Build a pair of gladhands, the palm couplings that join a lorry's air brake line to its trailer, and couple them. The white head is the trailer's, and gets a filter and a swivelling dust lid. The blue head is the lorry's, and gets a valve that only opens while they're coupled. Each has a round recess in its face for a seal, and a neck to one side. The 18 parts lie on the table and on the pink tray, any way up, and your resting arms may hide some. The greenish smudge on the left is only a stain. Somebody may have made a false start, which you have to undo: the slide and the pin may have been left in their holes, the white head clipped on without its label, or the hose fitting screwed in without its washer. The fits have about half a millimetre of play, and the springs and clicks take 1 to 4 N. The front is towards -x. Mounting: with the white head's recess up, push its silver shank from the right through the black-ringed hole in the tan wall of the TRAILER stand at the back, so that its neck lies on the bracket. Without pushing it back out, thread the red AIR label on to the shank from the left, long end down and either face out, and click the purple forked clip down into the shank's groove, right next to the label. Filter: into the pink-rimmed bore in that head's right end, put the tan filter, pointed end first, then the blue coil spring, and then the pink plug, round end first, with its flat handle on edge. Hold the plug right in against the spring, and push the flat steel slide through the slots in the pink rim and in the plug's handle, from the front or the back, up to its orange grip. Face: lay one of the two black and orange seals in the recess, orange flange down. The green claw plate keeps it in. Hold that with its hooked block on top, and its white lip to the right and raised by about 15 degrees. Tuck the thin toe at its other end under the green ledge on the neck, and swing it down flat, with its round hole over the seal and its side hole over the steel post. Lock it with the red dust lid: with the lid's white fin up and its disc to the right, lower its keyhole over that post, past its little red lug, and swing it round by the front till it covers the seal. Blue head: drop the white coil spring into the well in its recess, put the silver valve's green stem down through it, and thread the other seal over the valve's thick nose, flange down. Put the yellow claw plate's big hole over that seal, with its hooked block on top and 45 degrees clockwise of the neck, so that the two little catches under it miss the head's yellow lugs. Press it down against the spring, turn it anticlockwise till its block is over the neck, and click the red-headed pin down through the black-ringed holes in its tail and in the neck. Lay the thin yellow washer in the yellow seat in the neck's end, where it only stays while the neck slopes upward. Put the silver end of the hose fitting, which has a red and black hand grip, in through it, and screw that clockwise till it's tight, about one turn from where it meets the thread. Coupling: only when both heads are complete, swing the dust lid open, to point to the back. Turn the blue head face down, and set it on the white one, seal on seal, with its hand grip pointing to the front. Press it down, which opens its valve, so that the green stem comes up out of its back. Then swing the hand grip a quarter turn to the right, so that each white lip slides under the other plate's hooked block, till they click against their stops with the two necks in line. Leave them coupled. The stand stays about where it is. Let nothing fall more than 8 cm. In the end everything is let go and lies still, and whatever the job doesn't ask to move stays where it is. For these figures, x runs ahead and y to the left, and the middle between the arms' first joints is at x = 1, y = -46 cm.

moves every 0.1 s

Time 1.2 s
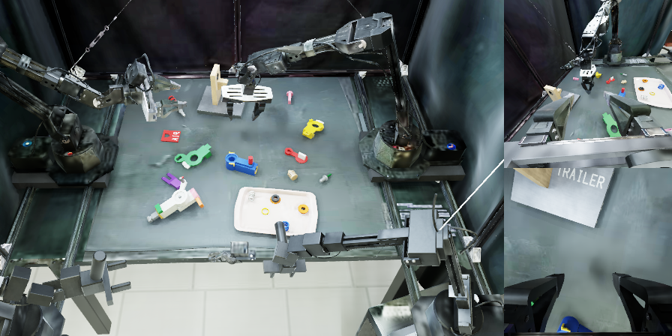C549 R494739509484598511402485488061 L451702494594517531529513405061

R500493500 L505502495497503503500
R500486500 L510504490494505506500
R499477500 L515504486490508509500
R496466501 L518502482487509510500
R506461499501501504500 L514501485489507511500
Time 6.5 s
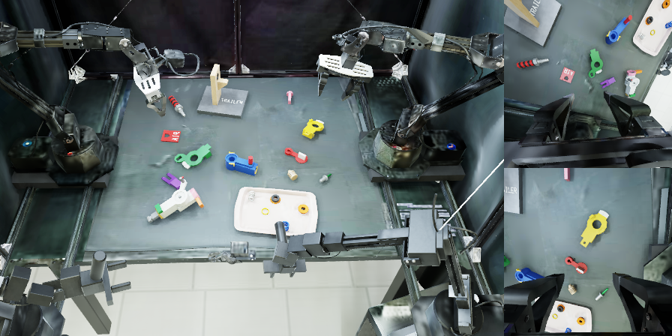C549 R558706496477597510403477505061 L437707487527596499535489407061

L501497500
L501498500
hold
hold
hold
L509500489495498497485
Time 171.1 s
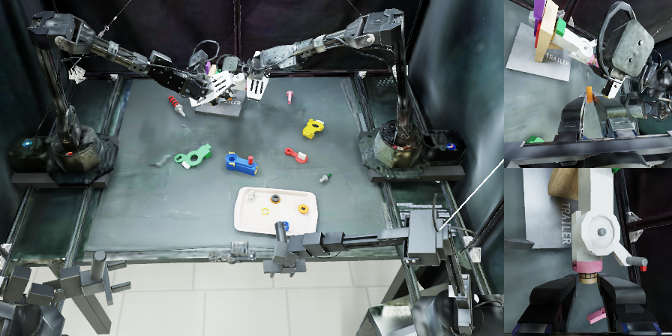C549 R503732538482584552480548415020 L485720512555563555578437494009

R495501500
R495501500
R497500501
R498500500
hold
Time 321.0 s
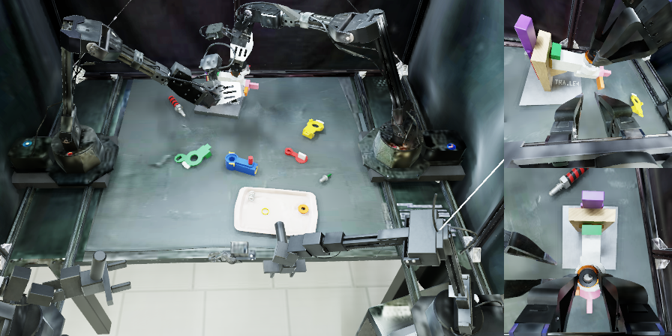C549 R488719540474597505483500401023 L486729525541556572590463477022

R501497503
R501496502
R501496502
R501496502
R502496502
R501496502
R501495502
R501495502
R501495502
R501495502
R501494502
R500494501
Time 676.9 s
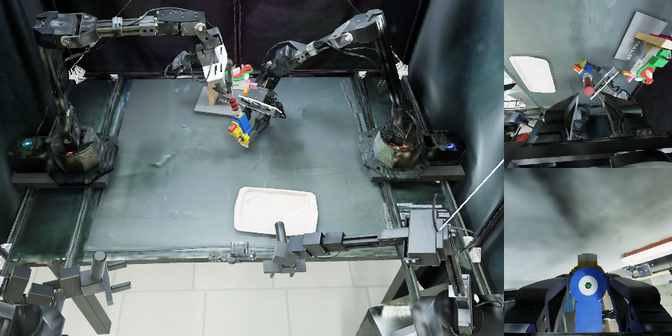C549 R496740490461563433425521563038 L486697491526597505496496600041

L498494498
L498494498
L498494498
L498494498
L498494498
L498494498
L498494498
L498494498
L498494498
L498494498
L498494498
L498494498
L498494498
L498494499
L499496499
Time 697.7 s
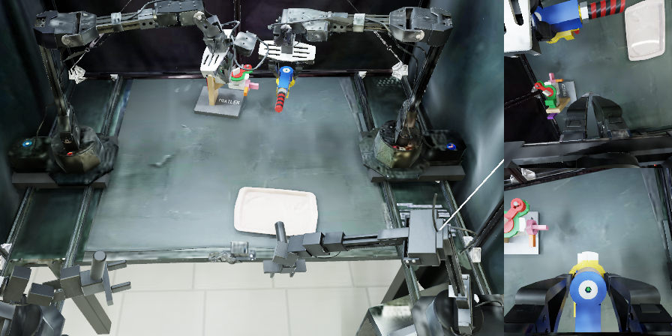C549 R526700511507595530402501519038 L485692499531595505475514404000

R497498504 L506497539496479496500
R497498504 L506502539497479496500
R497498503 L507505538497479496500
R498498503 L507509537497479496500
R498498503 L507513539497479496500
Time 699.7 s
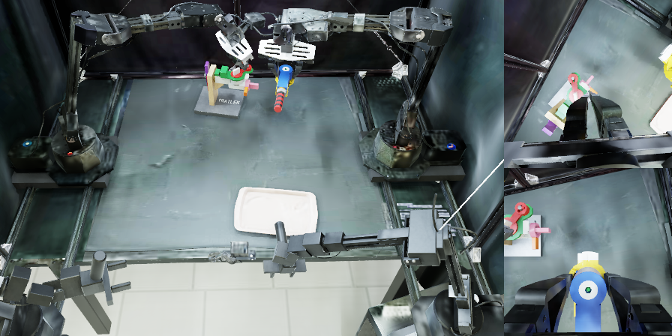C549 R526699512506595532402499519038 L495710536536591521553499415000

L495507506
L495505504
L496503503
L496503503
L496503503
L496502503
L496502504
L496502503
L496502503
L496502503
L496502503
L496502503
L496502503
L496502503
L497502502
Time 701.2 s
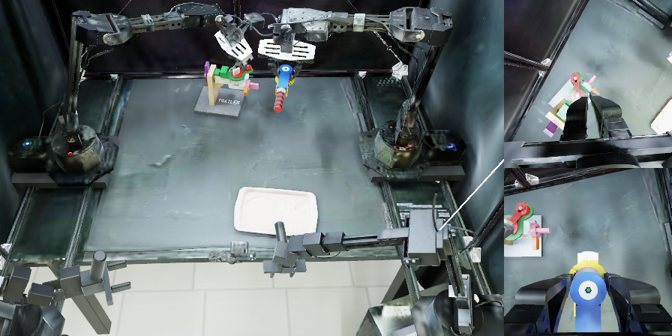C549 R526699512506595532402499519038 L495711537535591521554499416000

L498501501
L498501500
hold
hold
hold
L498501500
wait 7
L501507500
L500515501
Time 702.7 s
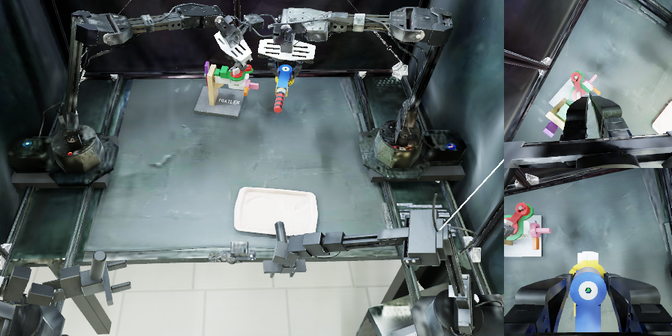C549 R526699512506595532402499519038 L494713537535592521554499416000

L501519501
L501522502
L497517503
L492511504
L490505506
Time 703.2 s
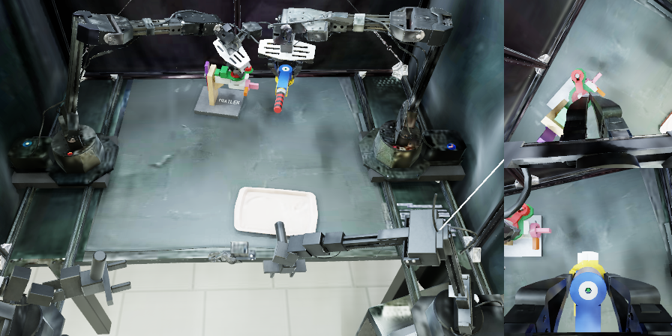C549 R526699512506595532402499519038 L492719538534592521554499416000

L490500508
L491496509
L491496510
L491496512
L492497512
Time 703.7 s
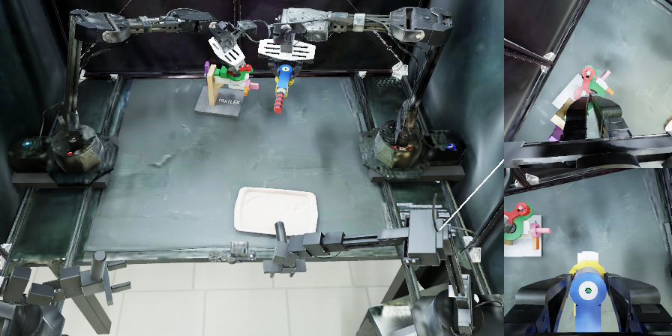C549 R526699512506595532402499519038 L489720542534592521554499416000

L494496513
L495496512
L498496513
L500495513
L501496515
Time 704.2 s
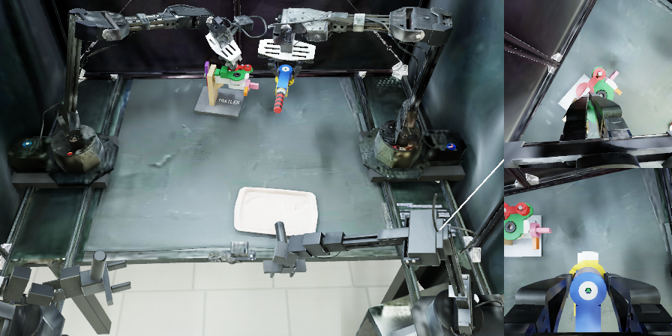C549 R526699512506595532402499519038 L486719548534592521554499416000

L503498515
L506499514
L507499513
L509498512
L510498512
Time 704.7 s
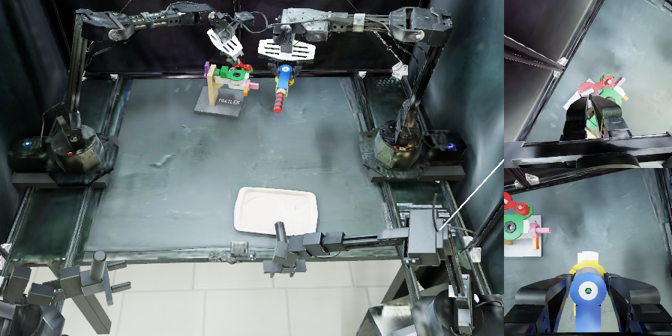C549 R526699512506595532402499519038 L488719553534592521554499416000

L511498511
L511499511
L513498510
L514498510
L514497508
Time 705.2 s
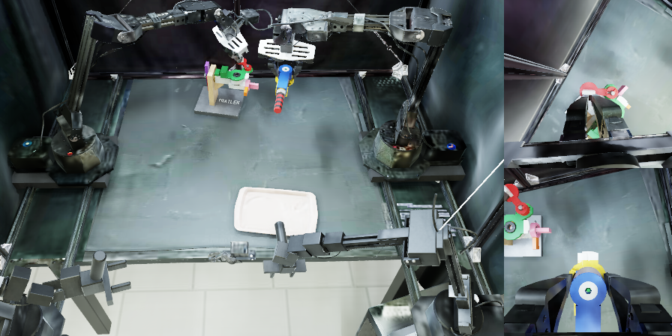C549 R526699512506595532402499519038 L491719557534592521554499416000

L515496506
L515497506
L516497504
L512498501
L508497500
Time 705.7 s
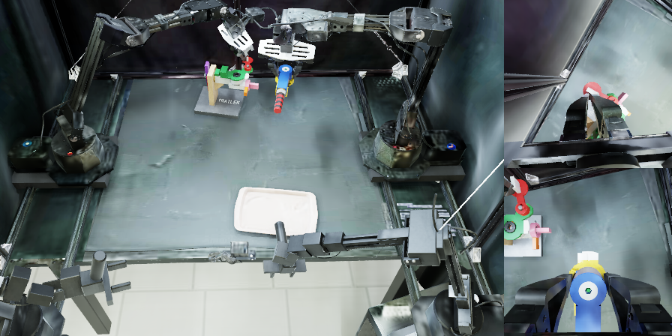C549 R526699512506595532402499519038 L495719560534592521554499416000

L507496499
L505497499
L505490497
L504481497
L503476497
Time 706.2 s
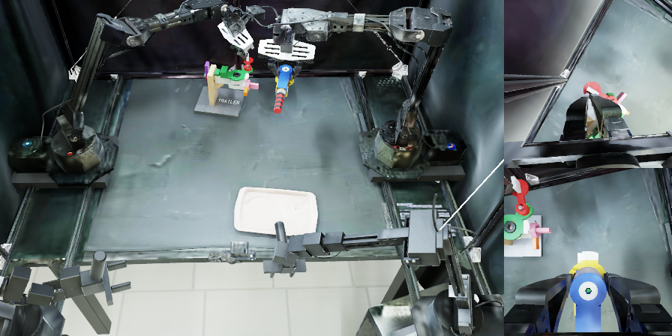C549 R526699512506595532402499519038 L495718560533592520554499416000

L503472497
L503478497
L504483498
L504485498502500497500
L505485498502500497500
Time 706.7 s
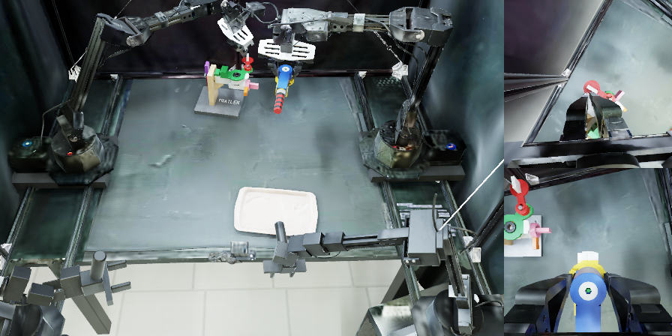C549 R526699512506595532402499519038 L495715560532593520554499416000

L505486498502500497500
L505486497501500497500
L505486497501501497500
L504486497
L505486498502501497500
L505486498502500497500
L505486498502500497500
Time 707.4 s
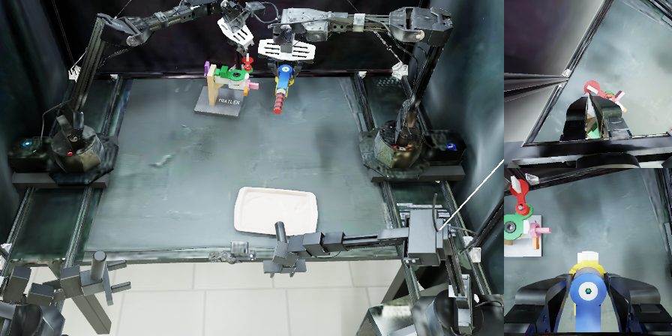C549 R526699512506595532402499519038 L495715560532593520555499416000

L504486498
L504486498
L505486497
L504479497501501497500
L504474498501501497500
L502461498503500494500
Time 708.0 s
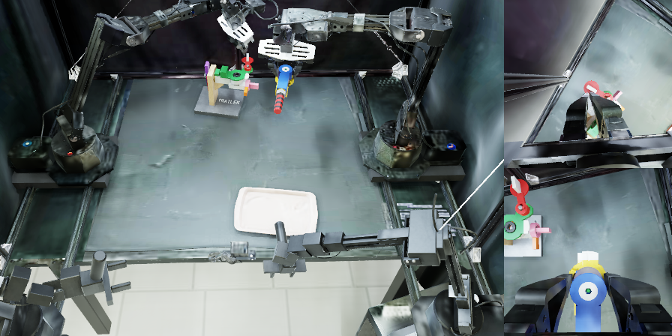C549 R526699512506595532402499519038 L495712560533592520555499416000

L501452499506500491500
L499447500507500489500
L498449499508500485500
L496453497509500482500
L494458495511499480500
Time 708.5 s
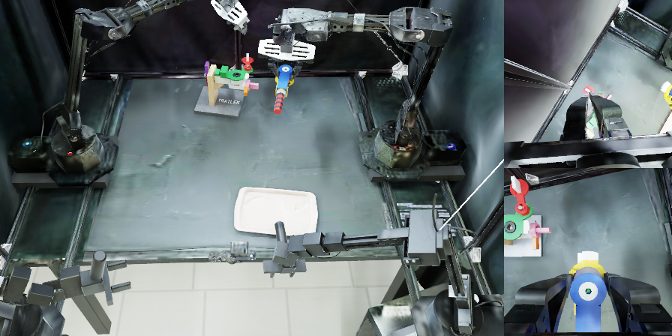C549 R526699512506595532402499519038 L495691559551581530555497417000

L493464494511499480500
L493472492511499480500
L492478490511499480500
L491487487511499480500
L491494484510499481500
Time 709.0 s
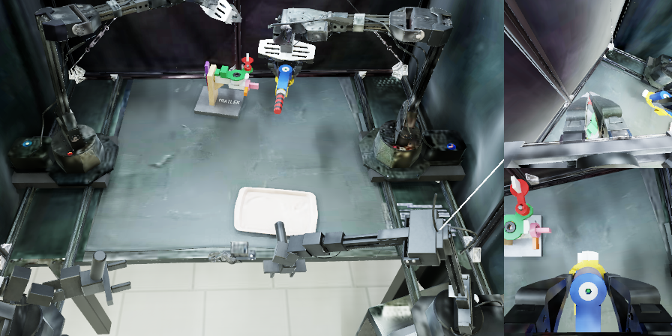C549 R526699512506595532402499519038 L491680556571555544556494418000

L491508480510499481500
L491519476510499481500
L492530475507500485500
L491535477506500489500
L491535479505499492500
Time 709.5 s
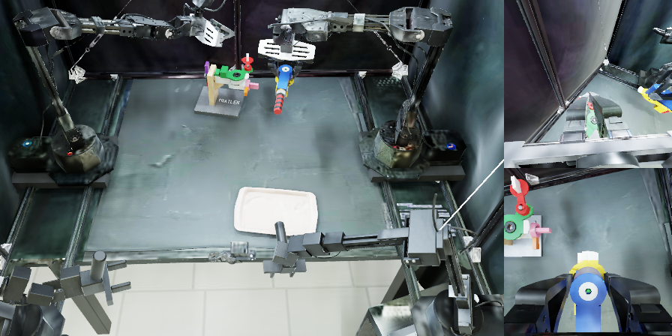C549 R526699512506595532402499519038 L486689547580531551556491418000

L491536480504499494500
L491538480502499495500
L490541481502499496500
L494531486
R494502507499500498490 L493535486501500501500
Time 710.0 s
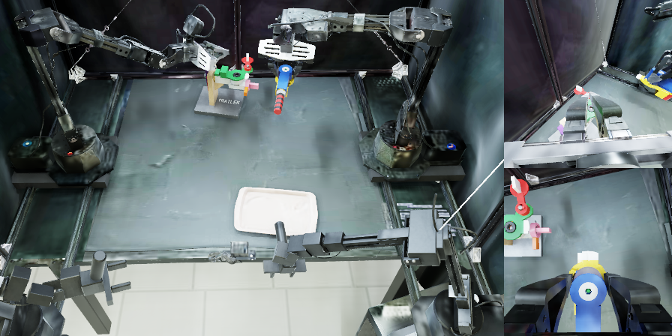C549 R526699512506595532402499519038 L481699541582521554556491418000

R488504514498501496490 L490540484
R484506519497502495490 L488546481501500501500
R489504515498502497490 L492534486
R485503517499501498490 L491535485501501502500
R477502521498501499490 L487540483500500504500
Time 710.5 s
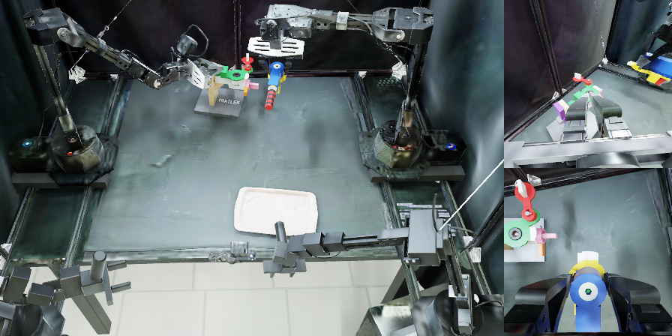C549 R519701518511595529402505520038 L476711534582518555557492418000

R472504525497502498490 L485545479501500504500
R482502519 L490534484500501504500
R480502519499501500490 L491535492500501504500
R474501521499500502490 L490541497500501505500
R471502524 L489544498500501505500
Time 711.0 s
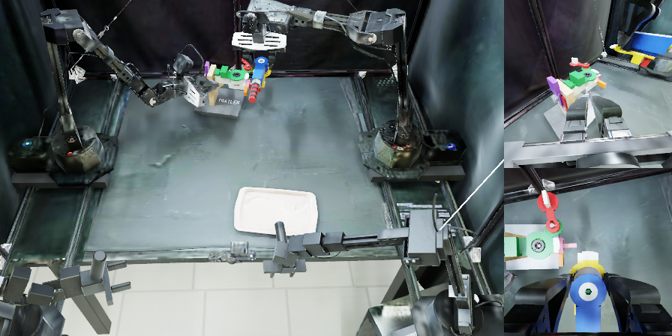C549 R508703527512596527402506520038 L472723530582519554556496417000

R470502527499500503490 L491532500499500504500
R469502527499500503490 L493521499499500504500
R472501524499500503490 L495515499499500503500
R475500521500500504490 L496514499498500503500
R479498518501499505490 L496514500498499503500
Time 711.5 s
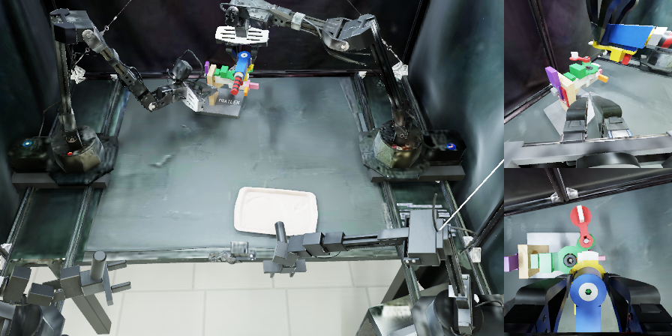C549 R496705537508596526402503519038 L471726530582519554555496417000

R482498515501499504490 L495514500498499503500
R485497513500500504490 L496513500498499503500
R488496511500500503490 L496513500498499503500
R493496509 L496513500498499503500
R497497506 L496512499499500503500
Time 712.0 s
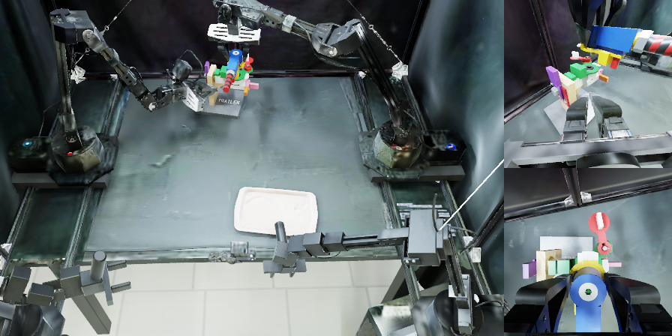C549 R490706541505596526402501518038 L471726530582519554555496417000

R500498504 L496512499499500503500
R500498504 L496512499499500503500
R501499503 L496513500498499503500
R502500503 L496513500498499503500
R502502503 L496510500499499503500
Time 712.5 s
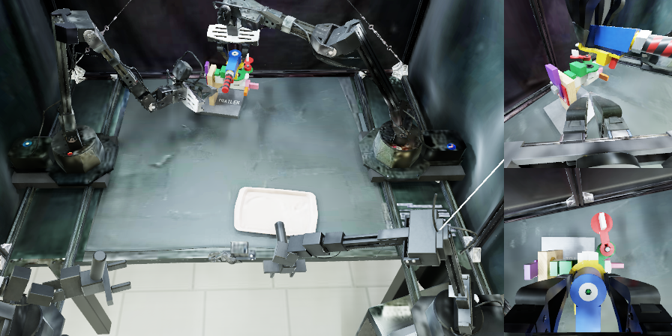C549 R489707541504596526402500518038 L471727530582520554555496417000

R503501503 L497509500
R503501503 L497509499
R503501503 L497508499
R503501503 L497509499
R503498502 L498509499
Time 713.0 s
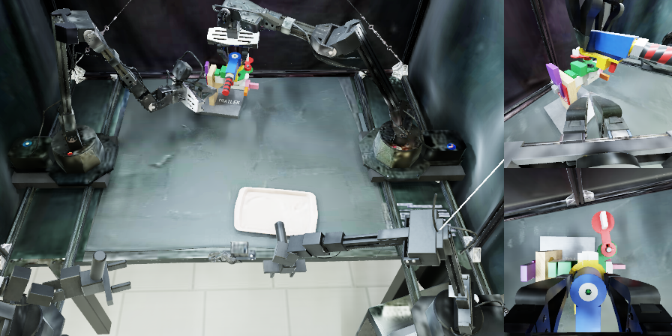C549 R489709541505596526401500517038 L471727530582520554556496417000

R503497502 L498508499
R503496502 L498508499
R503496503 L498508499
R503495503 L498508499
R503495503 L498508499
R503494502 L498507499
